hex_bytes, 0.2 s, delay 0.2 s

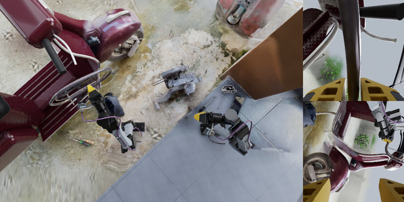R 146 1022 61, -98 19 11, -21 -96 -18, 49. L -417 851 205, -31 -57 76, 53 -77 -36, 11. Camera 1558, -11 98 15, 99 11 0

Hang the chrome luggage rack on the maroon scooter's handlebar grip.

8008008008008008007587FF7A389981D7F980DFFF
